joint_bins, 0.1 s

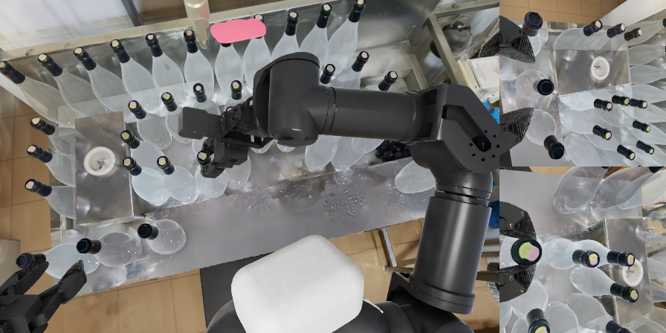R joints 65 -160 -91 -97 -100 63 13, 399 120 225, 4 52 -85, 99 -11 -2, 31. L joints -75 142 -27 -129 147 81 8, 208 393 338, 56 -8 -83, -12 -99 1, 60. Camera 157 47 944, 29 -5 -96, -16 -99 0

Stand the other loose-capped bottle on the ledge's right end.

122 130 125 126 130 132 139 0 128 128 128 128 128 128 128 164
